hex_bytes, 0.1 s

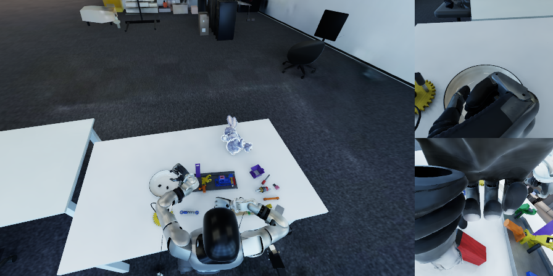R 88 985 363, -4 92 40, 99 -2 16, 31, tips 5 -75 136, 5 -119 134, 13 -77 86, 27 -80 86, 39 -82 70. L -195 894 499, -90 41 -14, -14 2 99, 41, tips 6 66 136, 2 121 134, 10 78 85, 25 81 82, 38 84 71. Camera 1011, 1 75 66, 100 -2 0

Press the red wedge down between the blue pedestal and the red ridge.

80080082580080080098680080080080080080080080080080080080080080080080080080080080080072A800800800800800800800800800800800800800800800
